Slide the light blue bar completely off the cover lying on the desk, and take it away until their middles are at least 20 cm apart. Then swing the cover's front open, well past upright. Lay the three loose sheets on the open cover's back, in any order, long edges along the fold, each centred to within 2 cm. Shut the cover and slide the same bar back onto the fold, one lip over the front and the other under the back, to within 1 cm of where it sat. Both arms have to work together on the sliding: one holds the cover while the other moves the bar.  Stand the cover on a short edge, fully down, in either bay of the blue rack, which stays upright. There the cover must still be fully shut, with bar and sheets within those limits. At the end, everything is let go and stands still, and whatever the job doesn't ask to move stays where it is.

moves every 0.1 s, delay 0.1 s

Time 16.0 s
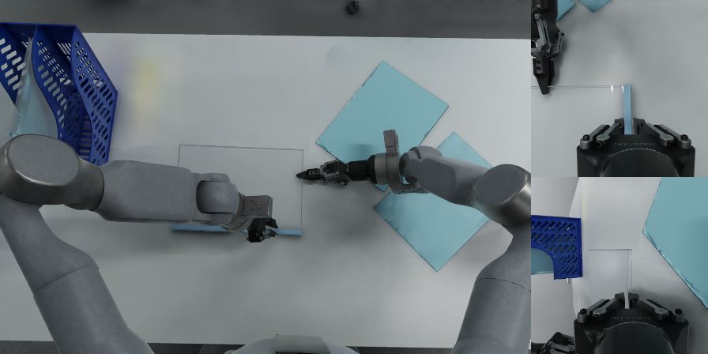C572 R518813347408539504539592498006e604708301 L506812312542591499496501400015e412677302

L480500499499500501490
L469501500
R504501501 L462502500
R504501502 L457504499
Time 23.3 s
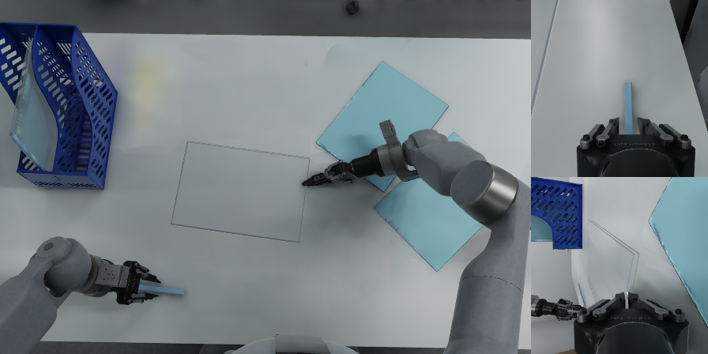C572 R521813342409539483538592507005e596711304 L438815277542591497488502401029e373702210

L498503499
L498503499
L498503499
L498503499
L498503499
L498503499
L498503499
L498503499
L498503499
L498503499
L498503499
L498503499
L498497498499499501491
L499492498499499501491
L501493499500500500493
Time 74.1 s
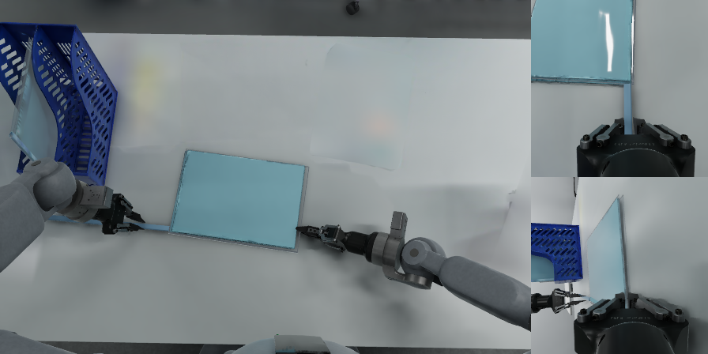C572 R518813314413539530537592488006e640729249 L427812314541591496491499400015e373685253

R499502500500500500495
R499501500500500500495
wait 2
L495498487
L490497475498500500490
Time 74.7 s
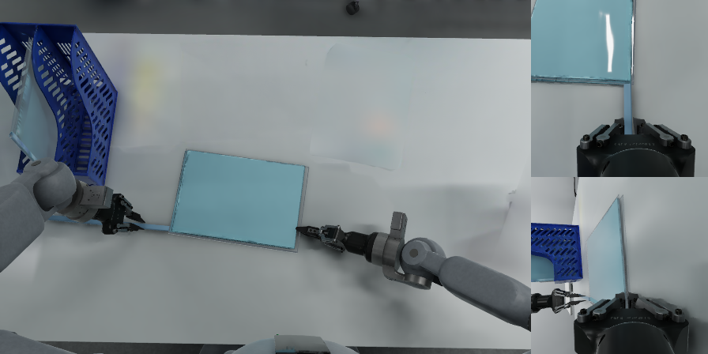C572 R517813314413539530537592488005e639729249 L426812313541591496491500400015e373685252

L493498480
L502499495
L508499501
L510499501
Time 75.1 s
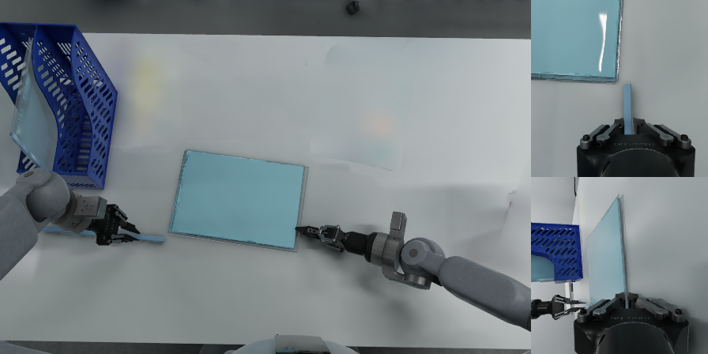C572 R517813314413539530537592488005e639729249 L426812307541591494491497400015e372685248

L511499500
L507500502
L503500505
L501500506
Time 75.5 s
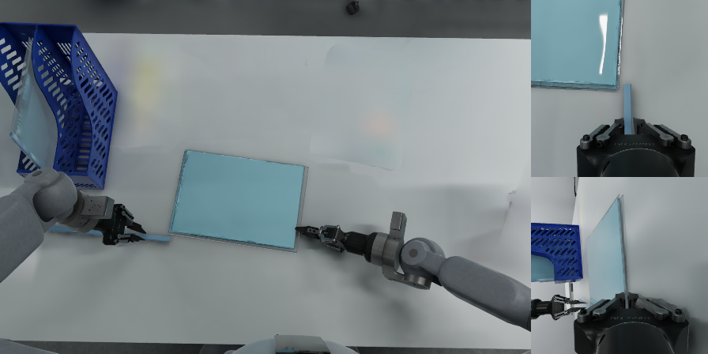C572 R517813314413539530537592488005e639729249 L428812308541591494491497400015e372685249

L500500507501499500490
R500499500496499500495 L501500505
R500498500492499501495 L500500503
R501496501490498501495 L500499503
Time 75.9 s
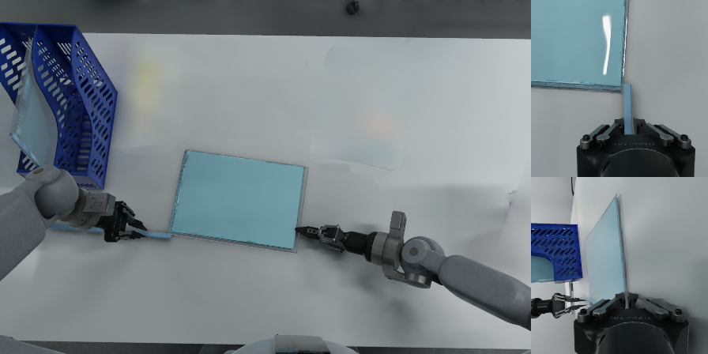C572 R517813314412540526536591480006e639728250 L429812309541591494492498400015e372685250

R501496502490498501495 L500499503
R501495503491499501495 L500499504
R501494502491499501495 L499500503
R500496502495499501494 L500500504
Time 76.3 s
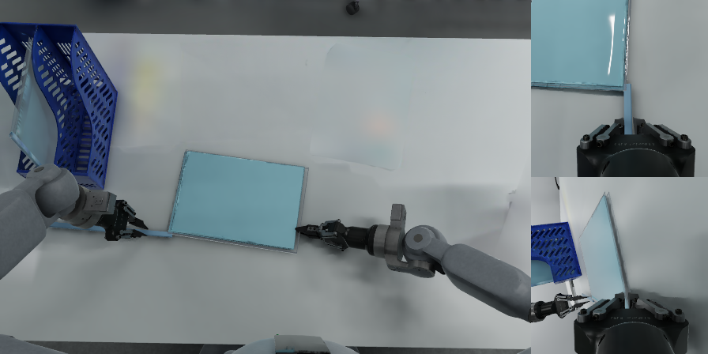C572 R517812313411542519535589469007e639728252 L429812310542591495492498400015e373685251

R500498503 L501500505
R500500502503500500494 L501500507
R500500502506500500494 L501501507
R500502501509500499494 L500500505
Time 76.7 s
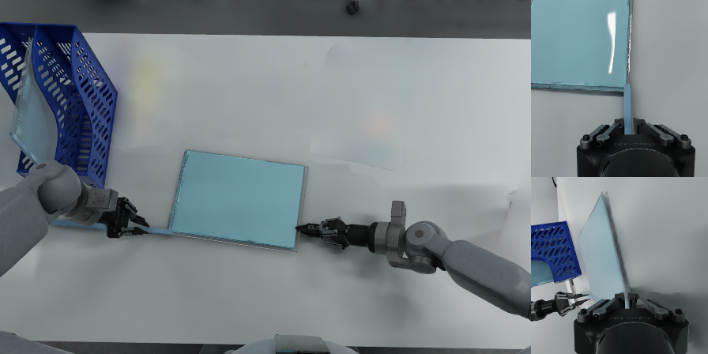C572 R517812314411541521536590474006e639728252 L430812312541591494491498400015e373685253

R500504500512500499494e500500499 L500499503
R499502498508500500494 L500499502
R500500498 L501499502
L501499502
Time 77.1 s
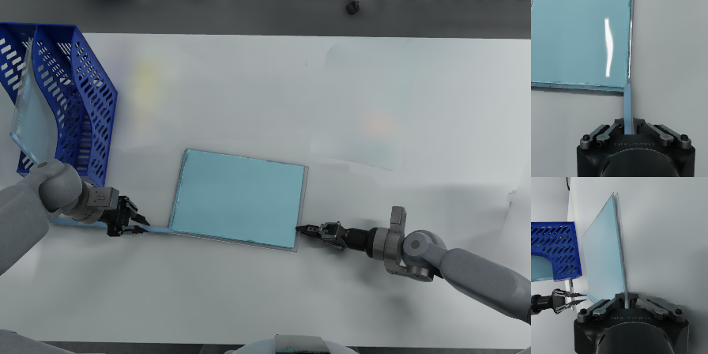C572 R517813314412540525536591482006e639728252 L430812312541591494492498400015e373685254

L500499502
hold
hold
hold
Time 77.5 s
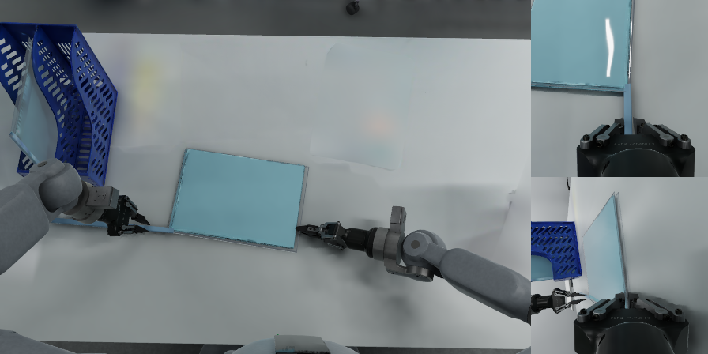C572 R517813314412540525536591482006e639728252 L430812313541591495492498400015e373684254

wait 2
L504500500500501500490
L507500500
L513500499500503500490
L517500498500503499490
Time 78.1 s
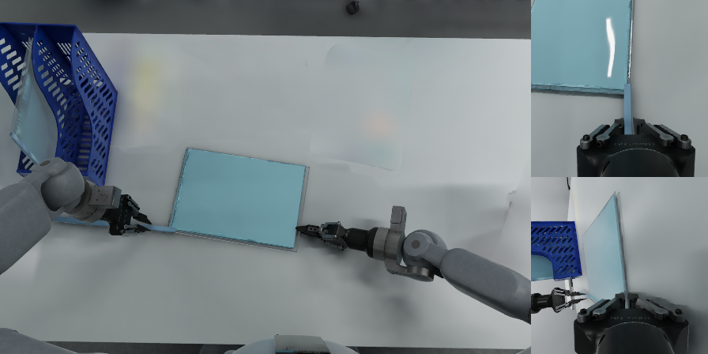C572 R517813314412540524536592483006e639728252 L433812313541591494489498401015e374684256

L520500498500503499490
L521500497500503500490
L520499497500503500490
L517500497e504496512
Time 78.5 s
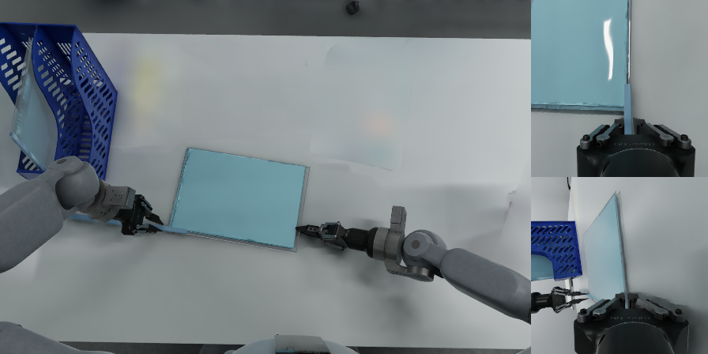C572 R517813314412540524536592483006e639728252 L440812313541591493486499401015e375684259

L516500497499502500490e505495512
L517500496
L526499495
R497499499 L536498493500502498490
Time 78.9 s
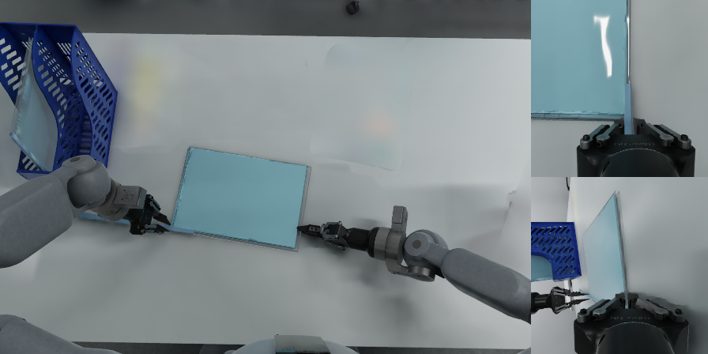C572 R519813315412540525537591483006e639727251 L443813313538592493486498401015e377683262

R495499498 L547497490500503497490
R497500498 L500500500500500500490
R497500498 L500500500500500500490
L506500498
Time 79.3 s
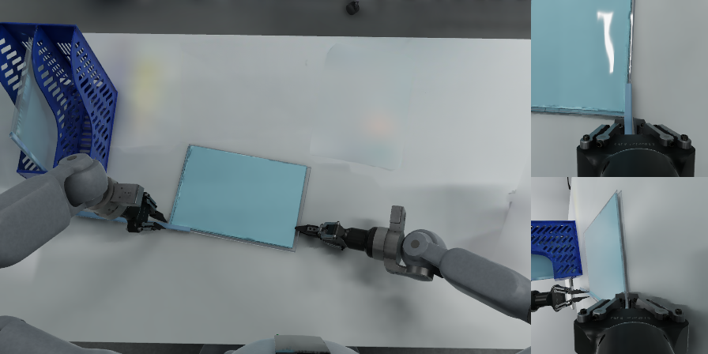C572 R517813314412540524536592483005e639728252 L441812314538592493487498401015e376683262

L502500499
L502500499
L502499499
L502499499
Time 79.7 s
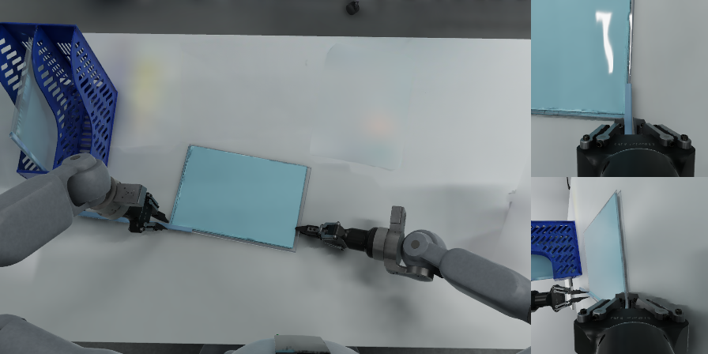C572 R517813314412540524536591483005e639728252 L441812314537592493487498401015e377683263

L502500499
L502500498
L501500498
L501500499
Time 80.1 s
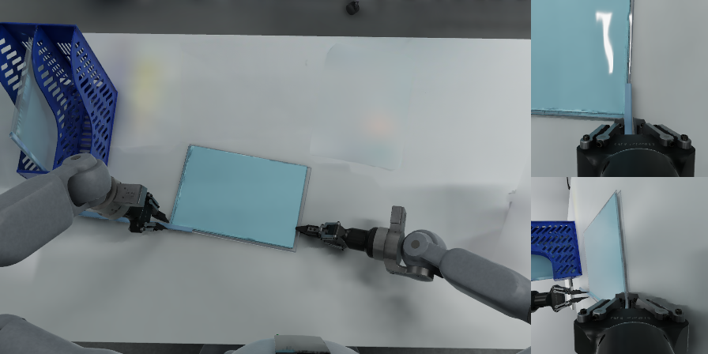C572 R517813314412540524536591483005e639728252 L441812314537593493486498401015e377683263

hold
hold
R500500500502501500495 L501500499500500500514
R500501500504502500495
R499501499504502500495 L500499500500502499505
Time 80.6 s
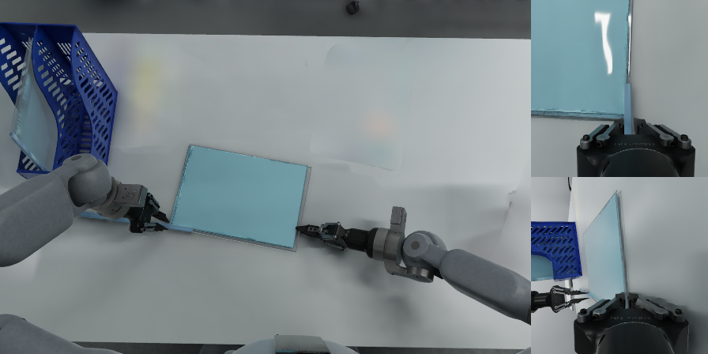C572 R517813314412539527536592485005e639728251 L442812313538592492485498401025e377683262

R500501499505502499495 L497499502502503498500
R501500499503501499495 L498500503502503498500
L503500501502504497500
L501501500501503498500
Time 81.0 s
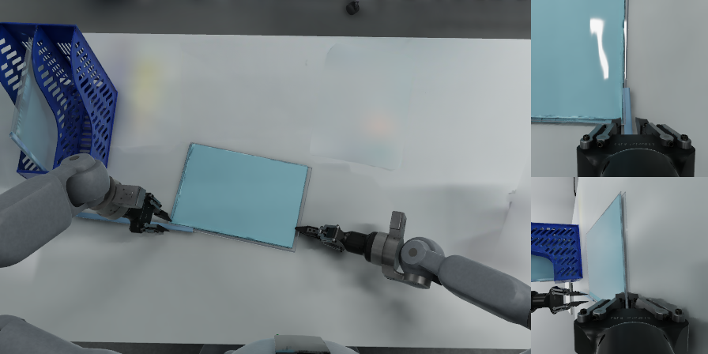C572 R517813314413539529537592487005e639728250 L443812314541591493481501402023e377683262

L501501500
L503501500
L505501499
L506501498
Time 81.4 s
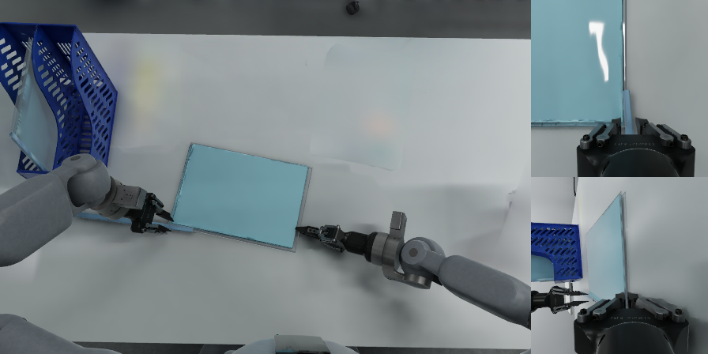C572 R517813314413539529537592487005e639728250 L445812314542591493480501402023e377683263

L503500499
hold
hold
hold
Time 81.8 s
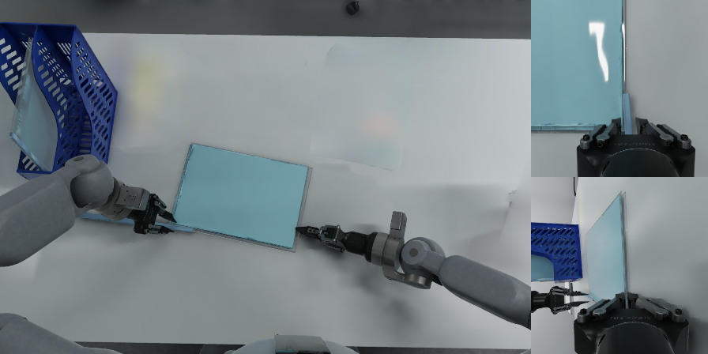C572 R517813314413539529537592487005e639728250 L445812313542591493480501402023e377683263

hold
hold
hold
hold
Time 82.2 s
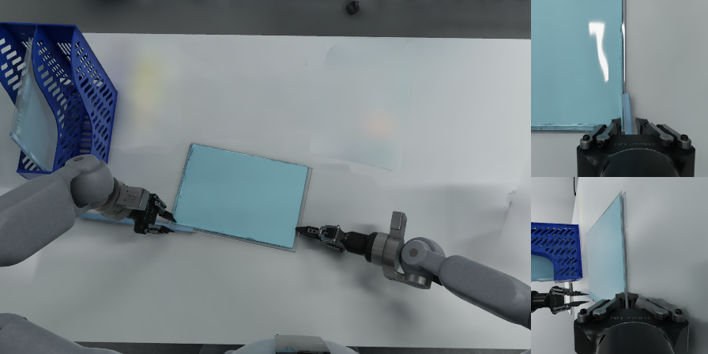C572 R517813314413539529537592488005e639728250 L445812313542591492480501402023e377683263

hold
hold
L500502500500496501500
L500503500500492501500
L501502498500495500500
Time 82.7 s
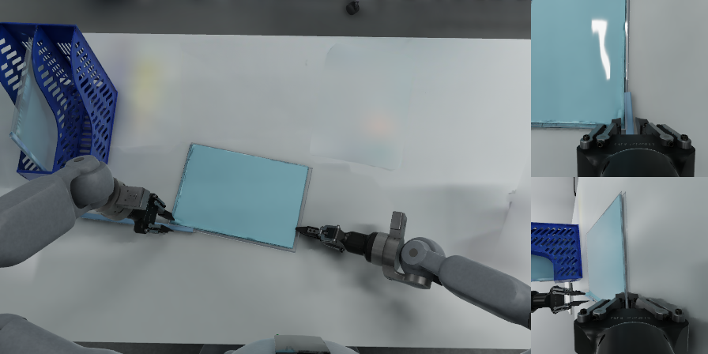C572 R517813314413539529537592488005e639728250 L445812314541591495486501401023e377683263

L501501498
hold
hold
hold
L500500499500500500478
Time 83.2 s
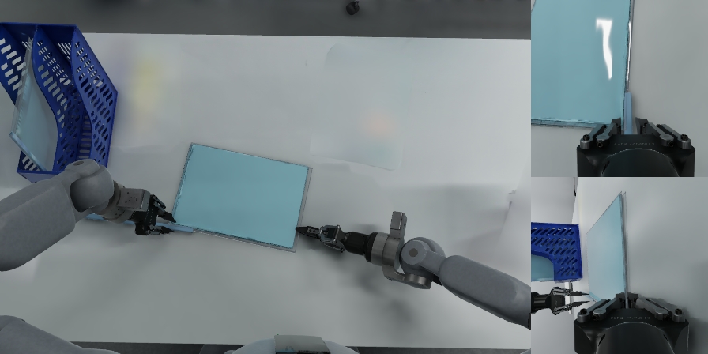C572 R517813314413539529537592488005e639728250 L445813314541591495487501401023e376683262

L500500499500500500478
L500500500500500500486
L500500500500500500486
L500500500500500500486
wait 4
R500500500499500500496 L501500501499502500490
R500500500498499501496 L502499503499503500490
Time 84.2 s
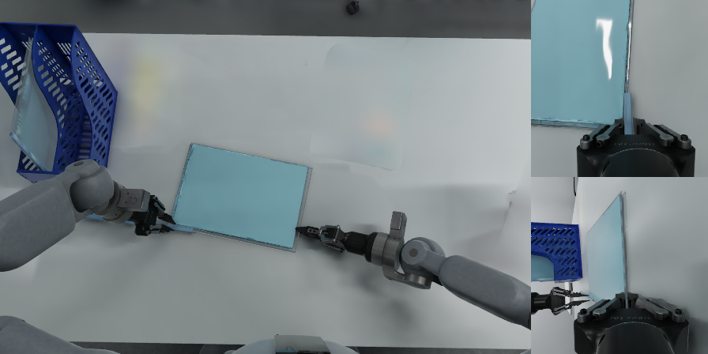C572 R517813314413539529537592487005e639728250 L445813313541591495486501401015e377683262

R500500500497498501496 L503499504499503500490
R500499501496499500496 L504499503499503500490
R499499501496499500496 L505498503499504500490
R499499501497498501496 L506498502498504500490
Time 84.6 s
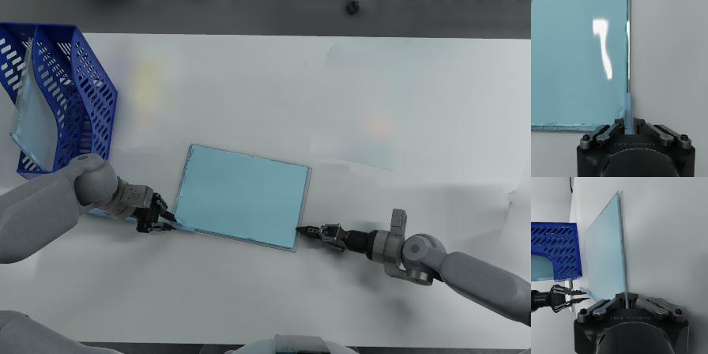C572 R518813314412540526537592484005e639728251 L447812314541591491481499402015e378683266

L508499501
L510499501500502499490
L510499500e505495508
L510498500e505495508
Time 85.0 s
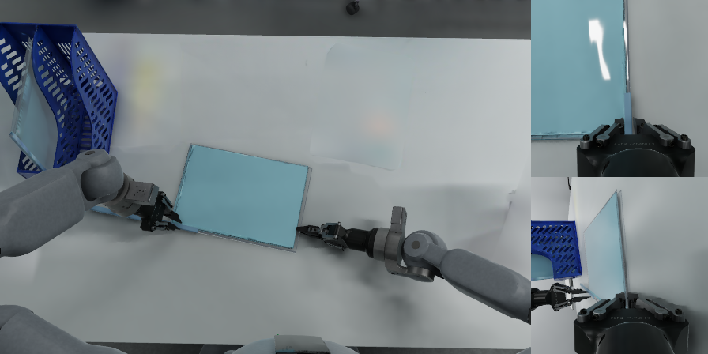C572 R518813314411540525536592483005e639728252 L450812314541591489479498402015e380683269

L508498500
L507499499
L508499499
L508499499
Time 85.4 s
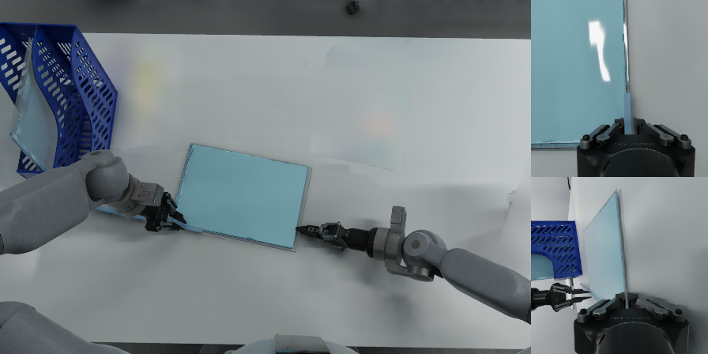C572 R517813314411539524536592483005e639728252 L452812314541591489479498402015e381682270

L506499500
L504499500
L503499500
L502499500
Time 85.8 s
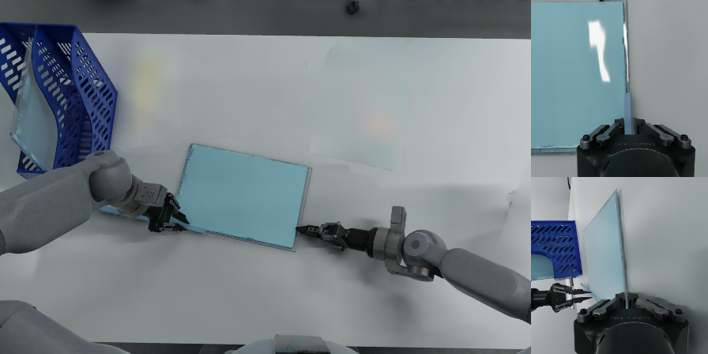C572 R517813314411539524536592483005e639728252 L453812313541591489478498402015e381682271

L502499501
L502499501
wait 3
L511500498500501500490
L521500496
L531499493
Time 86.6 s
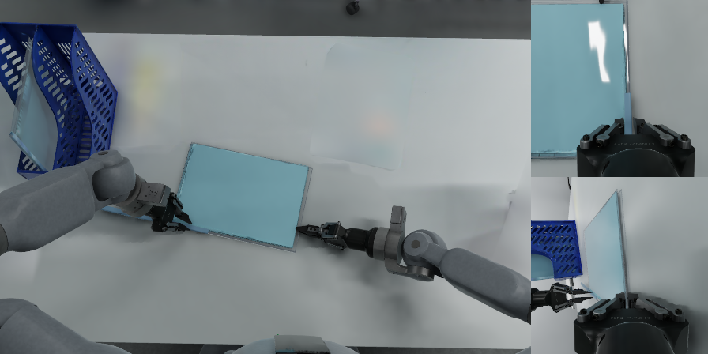C572 R517813314411539524536592483005e639728252 L459812313541591489478498402015e383682274

L535500491
L527499492
L526500492
L531500493e514498520
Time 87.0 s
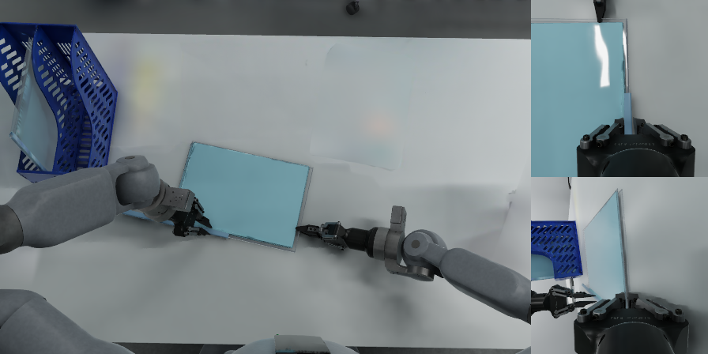C572 R517813314411539524536592483005e639728252 L471812310541591489478498402015e387682280

L527499492e514496518
L525500493
L530501492500501500490
L525500492
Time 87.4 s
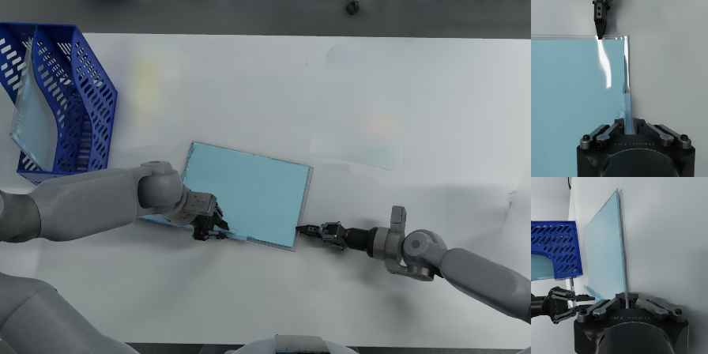C572 R517813314411539524536592483005e639728252 L483812308541591489477498403015e393682287

L525499492
L531500493e520499520
L523499493e517496517
L517500494
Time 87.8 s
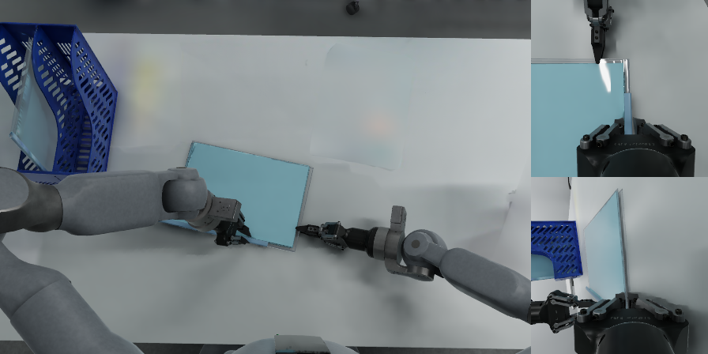C572 R517813314411539524536592483005e639728252 L492812305541590489477498403015e398683292

L520500495
L522500494
L513500496e514495511
L511499497e514493511
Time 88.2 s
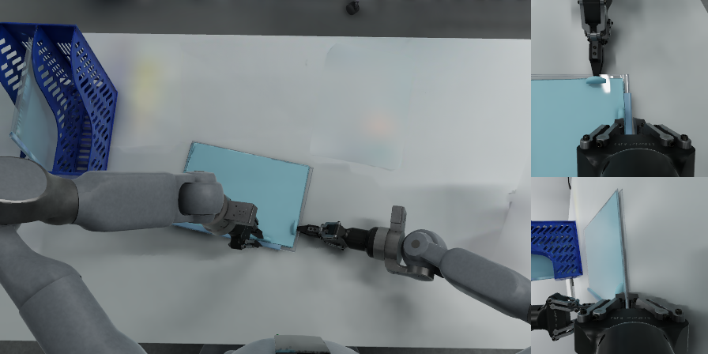C572 R517813314411539524536592483005e639728252 L499812304541590489477498403015e403683296

L510500498
L510500497
L508500498
L506500498e511494507
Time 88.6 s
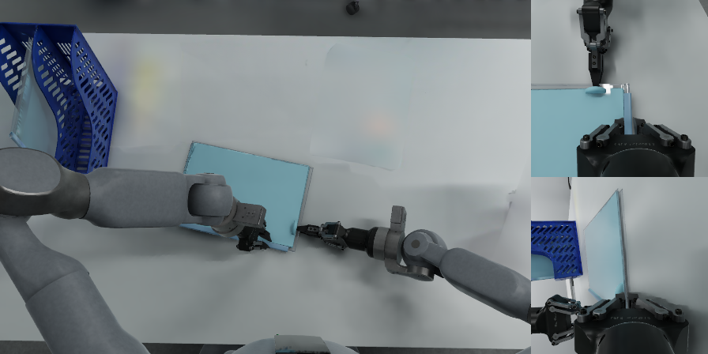C572 R517813314411539524536592483005e639728252 L503812303541591489477498403015e407681299

L505500499e511492507
L504500500
L505500500
L505500500
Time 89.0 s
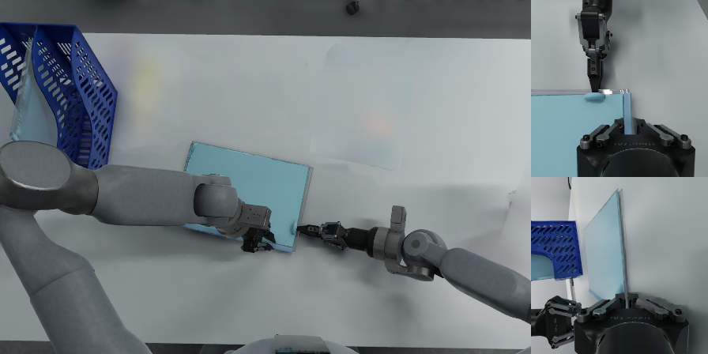C572 R517813314411539524536592483005e639728252 L505812303541591488477498403015e410680301

L504499500
L502499500e507495504
Le506495503
hold
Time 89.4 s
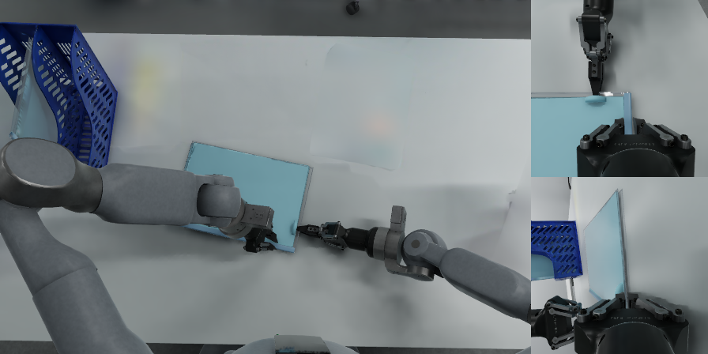C572 R517813314411539524536592483005e639728252 L506812303541591489477498403015e412679302

hold
hold
L501500500500500500504
hold
L499499500500500500514
